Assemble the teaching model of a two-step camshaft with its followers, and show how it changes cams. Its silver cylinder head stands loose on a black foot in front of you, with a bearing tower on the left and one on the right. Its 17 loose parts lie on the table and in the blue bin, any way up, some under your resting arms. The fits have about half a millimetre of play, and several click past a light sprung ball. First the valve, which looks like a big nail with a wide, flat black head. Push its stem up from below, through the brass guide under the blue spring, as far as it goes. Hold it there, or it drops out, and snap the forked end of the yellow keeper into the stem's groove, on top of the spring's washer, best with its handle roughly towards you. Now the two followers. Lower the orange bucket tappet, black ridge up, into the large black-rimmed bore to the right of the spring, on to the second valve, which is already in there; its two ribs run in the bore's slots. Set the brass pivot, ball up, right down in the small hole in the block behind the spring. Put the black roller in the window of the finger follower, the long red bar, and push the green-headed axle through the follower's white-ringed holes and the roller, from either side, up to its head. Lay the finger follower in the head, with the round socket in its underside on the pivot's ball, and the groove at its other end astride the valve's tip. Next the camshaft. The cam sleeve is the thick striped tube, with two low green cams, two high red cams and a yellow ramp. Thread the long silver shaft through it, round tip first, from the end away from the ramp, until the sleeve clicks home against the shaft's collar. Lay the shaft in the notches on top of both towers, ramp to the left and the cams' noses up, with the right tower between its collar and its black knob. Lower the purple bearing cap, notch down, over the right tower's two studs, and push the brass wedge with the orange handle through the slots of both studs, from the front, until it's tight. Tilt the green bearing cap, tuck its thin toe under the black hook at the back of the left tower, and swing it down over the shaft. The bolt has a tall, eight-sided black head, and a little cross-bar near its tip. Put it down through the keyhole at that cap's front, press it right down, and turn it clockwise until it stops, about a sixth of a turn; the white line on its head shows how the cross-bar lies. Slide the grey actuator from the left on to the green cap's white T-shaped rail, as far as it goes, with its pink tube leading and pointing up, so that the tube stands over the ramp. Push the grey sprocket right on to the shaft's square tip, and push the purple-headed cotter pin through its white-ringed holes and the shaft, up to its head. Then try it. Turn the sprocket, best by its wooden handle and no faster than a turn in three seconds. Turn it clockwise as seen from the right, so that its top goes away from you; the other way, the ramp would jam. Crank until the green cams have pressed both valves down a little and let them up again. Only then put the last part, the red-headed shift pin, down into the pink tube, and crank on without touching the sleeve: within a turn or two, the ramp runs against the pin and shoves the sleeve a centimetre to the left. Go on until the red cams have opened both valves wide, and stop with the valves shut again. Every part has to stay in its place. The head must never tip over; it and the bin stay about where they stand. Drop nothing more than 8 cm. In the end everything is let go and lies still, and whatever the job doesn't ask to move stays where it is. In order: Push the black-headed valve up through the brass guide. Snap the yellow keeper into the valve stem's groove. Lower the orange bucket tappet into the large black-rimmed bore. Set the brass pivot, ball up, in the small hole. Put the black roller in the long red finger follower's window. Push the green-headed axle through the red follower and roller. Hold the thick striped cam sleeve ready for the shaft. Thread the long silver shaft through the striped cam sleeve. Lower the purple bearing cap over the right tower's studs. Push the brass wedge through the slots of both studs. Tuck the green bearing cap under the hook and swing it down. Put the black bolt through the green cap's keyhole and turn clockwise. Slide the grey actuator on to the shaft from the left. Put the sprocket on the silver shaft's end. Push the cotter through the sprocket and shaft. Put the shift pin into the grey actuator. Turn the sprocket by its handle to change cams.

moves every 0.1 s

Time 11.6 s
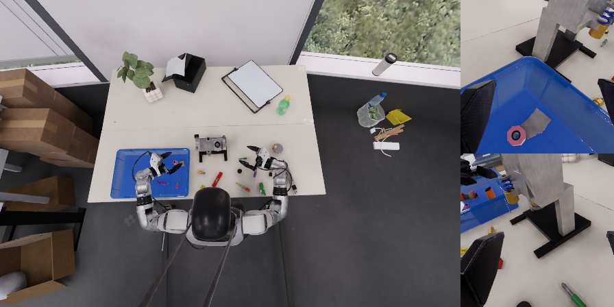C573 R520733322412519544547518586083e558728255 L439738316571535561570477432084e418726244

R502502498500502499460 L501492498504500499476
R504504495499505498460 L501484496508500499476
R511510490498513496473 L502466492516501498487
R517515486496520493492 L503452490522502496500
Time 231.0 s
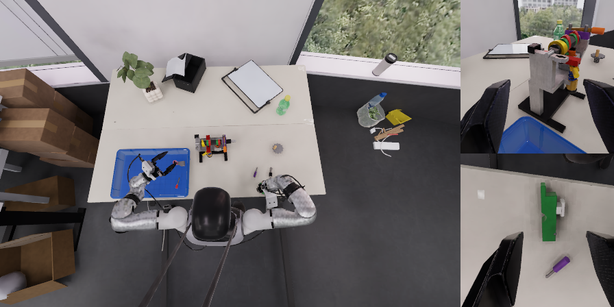C573 R546750281498600504402498481051e569680254 L440713310574505567567501426060e410685246

R500504495
R499503494
R499503494
R499503494
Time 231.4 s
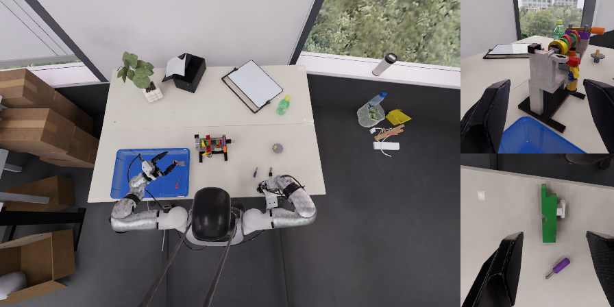C573 R546751281498600503402498481051e569680254 L440713310574505567567501426060e410685246

R499503495
R499501497
hold
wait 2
R499513500
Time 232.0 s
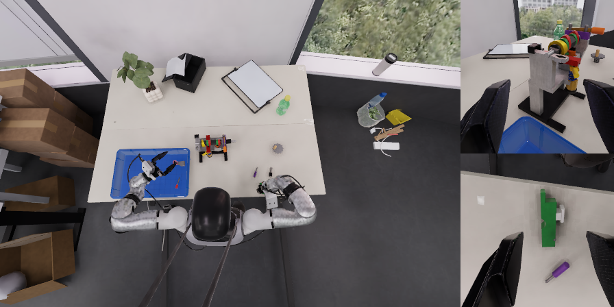C573 R545752280497600501402497481051e569680255 L440713310574505567567501426060e410685246

R499525500
R500529501
R501524503
R501517504
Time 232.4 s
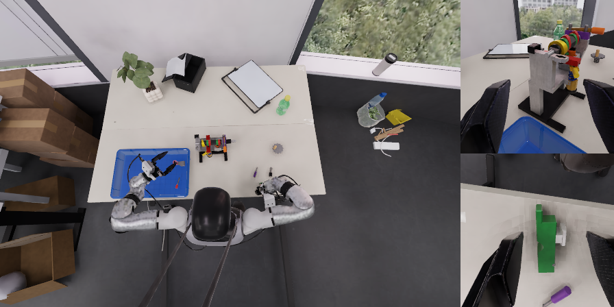C573 R545761279497600500402497480051e569682259 L440713310574505567567501426060e410685246

R501512503
R502506503
R502503502
R502501502500500500460
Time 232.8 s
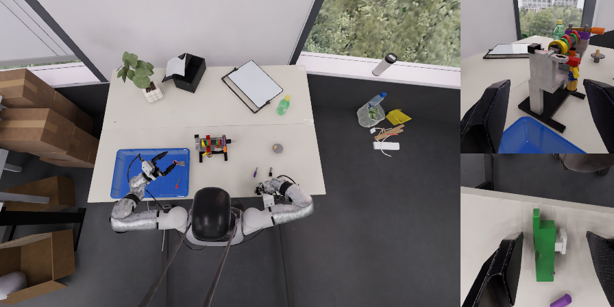C573 R545763279497600501402497479044e568683260 L440713310574505567567501426060e410685246

R502501501500500499460
R500501500500500500472
R500501499500501500486
R500501499500501500487
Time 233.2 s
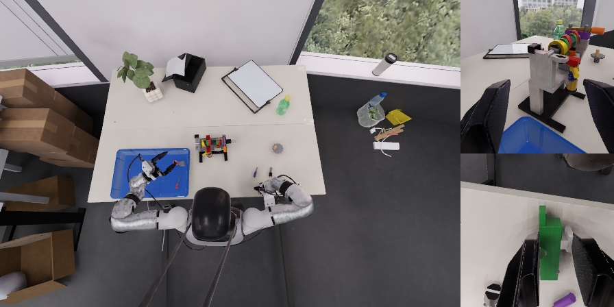C573 R545763280498600502402498479024e568683260 L440713310574505567567501426060e410685246

R500501499500501500487
R500496499
R500491499
R500482498
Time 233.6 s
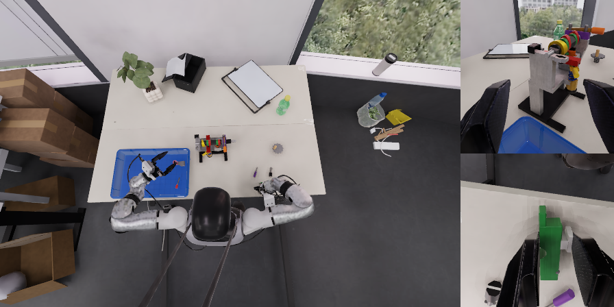C573 R545761280497600502402498480024e568683259 L440713310574505567567501426060e410685246

R500477499
R499483499
R499492498
R500498499
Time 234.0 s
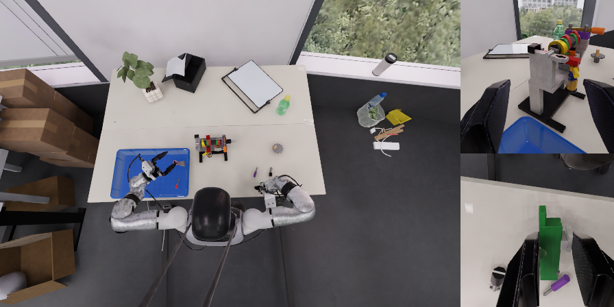C573 R545756280497600501402498480024e569681257 L440713310574505567567501426060e410685246

hold
hold
hold
R493495504503495500490 L508499500499501498471
R486492507506491501490 L517498501496502495471
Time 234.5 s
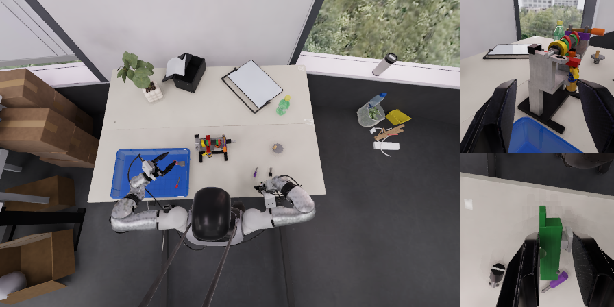C573 R544755280497600503403498477024e568681257 L441713310574505568568499426041e410685247

R470485514512481502490 L535499499491504489482
R458480519518474502490 L548499497487506484500
R448476524522468502490 L557503491482506480500
R446474524523467502490 L559507488479505479500
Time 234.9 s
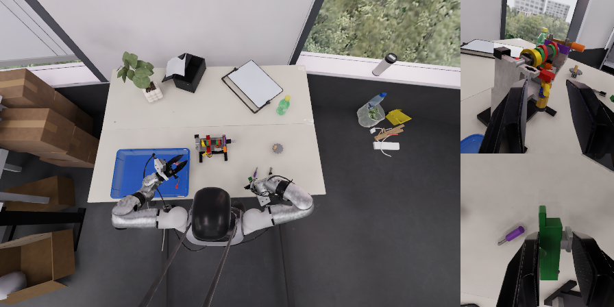C573 R529749286491597521414503448024e566679262 L457714309578501563561475425031e411685251

R445473525524466502490 L557514482474503479500
R445472525524467503490 L552518479472501479500
R445472525524467503490 L543519478473500481500e502521524
R445471527524467503490e478499529 L535518479475499484500e502527519
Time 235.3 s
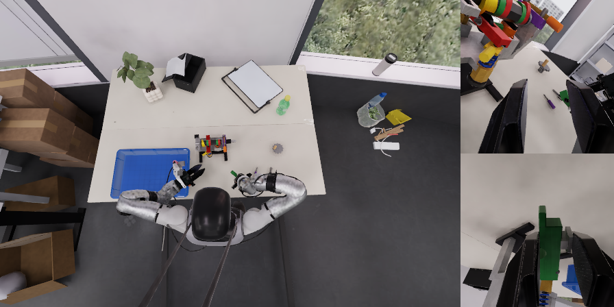C573 R510740294476589539443519420024e560677273 L474723301580507560550436441031e412690262

R449473525523470503490e479501525 L525506487485499489500
R454474524521473503490 L521498491492502492500
R465478521517480503490 L510498494496501496500
R475483517513486502490 L505498496
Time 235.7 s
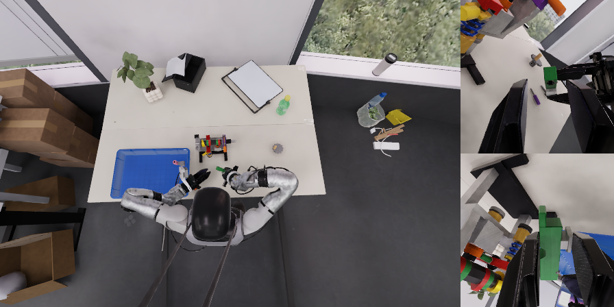C573 R496733300460580546469535412024e553677280 L480725298580508560545426450031e412695264

R487490512508493502490 L502497498
R493493508505497501490 L502497497
R497495506503499501490 L502497497
R498496505 L502497497
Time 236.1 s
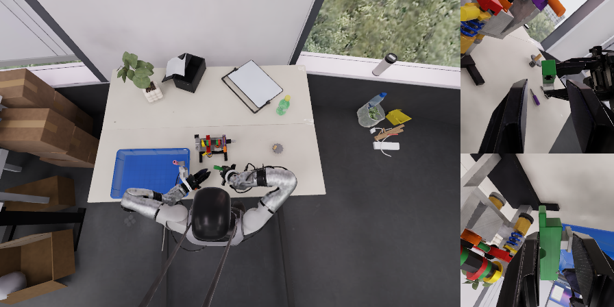C573 R494732301458578547473538412024e552676281 L480725298580507560544426450031e412695264

R498496505 L502498498
R498496505 L501499498
R498497504
R499498502
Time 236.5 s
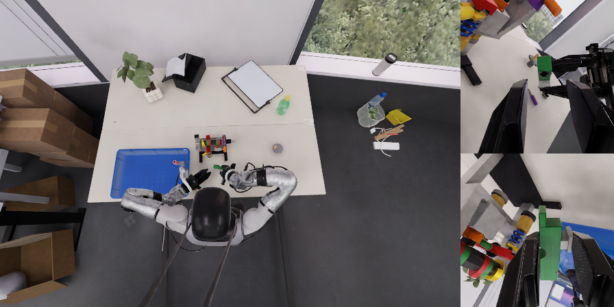C573 R494732302457577548472539412024e552676281 L480724298580507559544426449031e412695264

R499498501
hold
hold
hold
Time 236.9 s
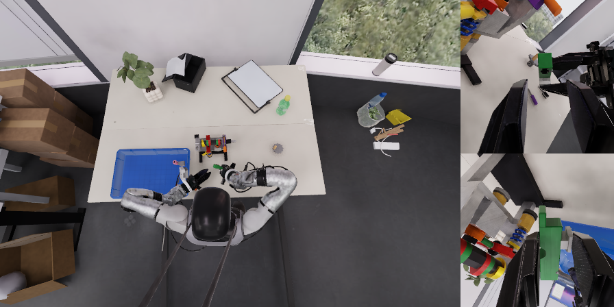C573 R494731303457576548472540412024e552676281 L480724298580507559544426449031e413695265

hold
L509500506500500499500
L517501511499500498500
L519500515
L514500517
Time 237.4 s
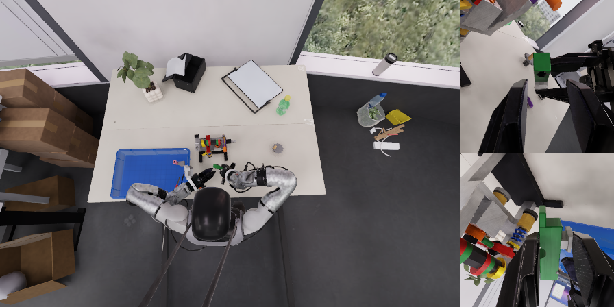C573 R494731303457576548472540413024e552676281 L486725300581506558541424450031e415699270

L510500515
L508500512
L503499509
L501498506e500502499
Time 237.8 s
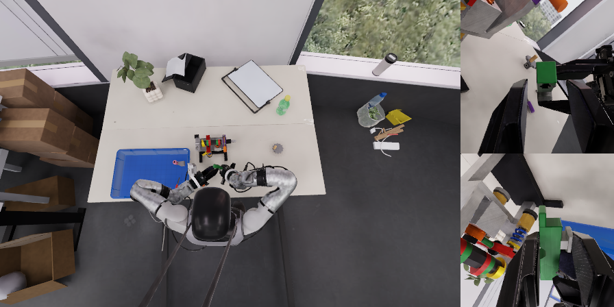C573 R494731303457576548472540413024e552676281 L489725302581506558542424450031e418700273

L500498505502499500469e498502497
L500499503501500500469
L501497503502500500483
L500498502501500500487
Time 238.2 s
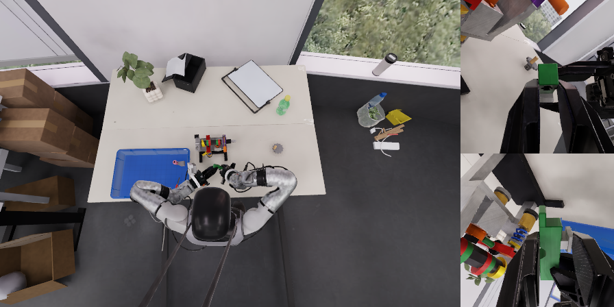C573 R494731303457576549472540413024e552676281 L488726303581506559542424450014e417701273

L500498502501500500487
L500498502501500500487
L500499502
hold
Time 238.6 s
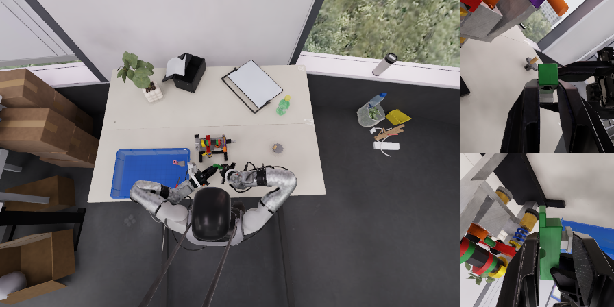C573 R494731303457576549472541413024e552676281 L489725303581506559542424450014e417701273

hold
hold
hold
R500501499500500500514
R500501499500500500511
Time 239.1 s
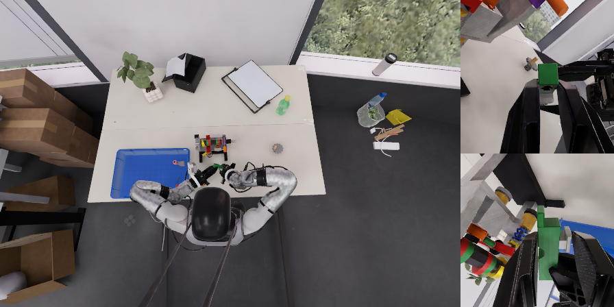C573 R493731303457576549472540413030e552676281 L489725303581506559542425450014e417701273

R500500500500500500507
R501500502
R501500502
hold
R504496498
R506492495
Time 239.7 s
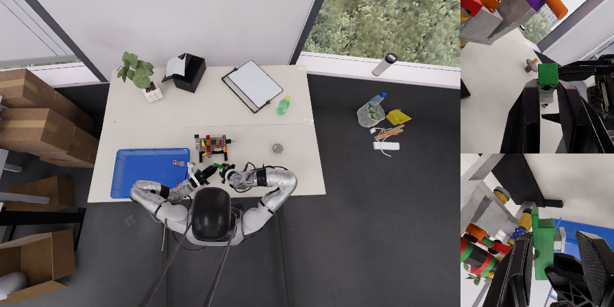C573 R494730302457576548473540413034e553675280 L488725304580505559542425449014e417701273

R509483490
R511478486
R509484489
R504494494
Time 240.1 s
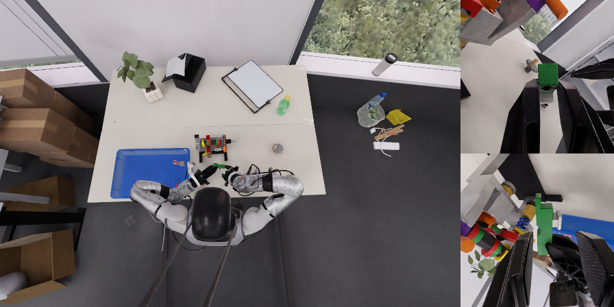C573 R497725298457576549473540413034e556672274 L488725304580505559542425449014e417701273

hold
hold
hold
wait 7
R499494498495502506525
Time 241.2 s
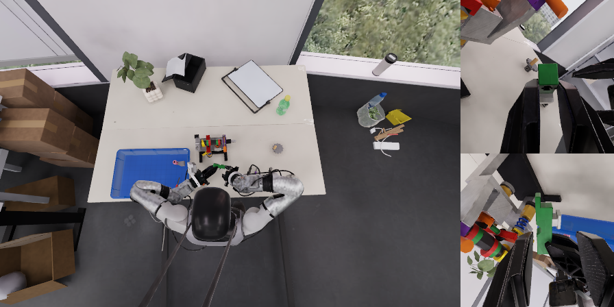C573 R497724298457576548472539412040e557672273 L488725303581505559542425450014e417701273

R497488495490503512525
R488475492481508524514
R478466487474510531500
R474456491469514537500 L506494497506505501490
